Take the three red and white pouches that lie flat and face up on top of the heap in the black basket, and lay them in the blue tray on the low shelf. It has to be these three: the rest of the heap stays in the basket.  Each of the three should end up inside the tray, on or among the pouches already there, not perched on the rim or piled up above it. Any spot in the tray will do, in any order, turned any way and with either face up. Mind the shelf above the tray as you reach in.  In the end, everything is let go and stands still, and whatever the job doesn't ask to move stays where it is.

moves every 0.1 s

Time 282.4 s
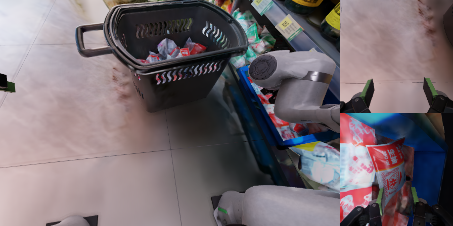C559 R632612363574555538551417522047e580506244 L401577312495588548599498514088e438533166

R494494491497501499500
R494494492497500499500
R495494494
R496494495
R499496496
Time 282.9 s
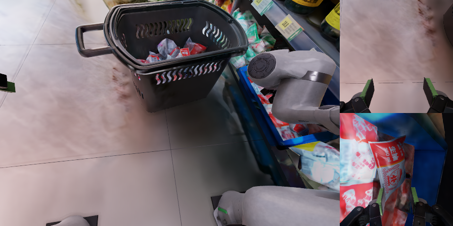C559 R631611361575556537550417524047e580506242 L401577312495588548599498514088e438533166

R500498498
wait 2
R501502501
R501502502
R501501502
R501501502
R501501502
R501501502
R501501502
R501501502
R501501502
R501501502
R501501502
R501501502
R501501502
R493496490500502500500
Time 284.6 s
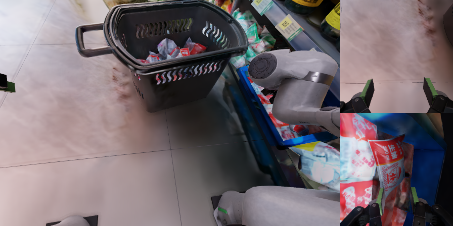C559 R631610360575556537550417524047e580506240 L401577312495588548599498514088e438533166

R485491478500504501500
R483489474500503500500
R478486464500504500500
R476485454501505501500
R476485449501505501500
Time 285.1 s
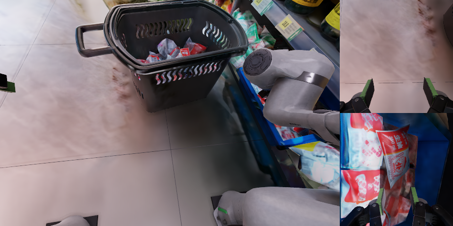C559 R626610354576558530554419522047e579507236 L401577312495588548599498514088e438533166

R474483447502506502540
R474481446502507502540
R474481449502507502538
R468470453502510504525
R462461457502512506512
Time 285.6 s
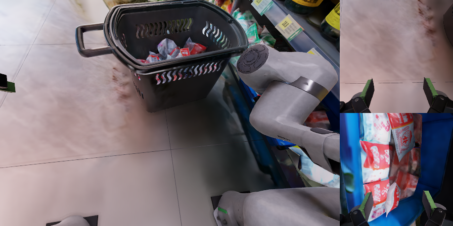C559 R615604337576563519561422515087e579511218 L401577312495588548599498514088e438533166

R459447474502514508500
R458437491502514508500
R461433510502514509500
R463434523501514509500
R464439533499515509500
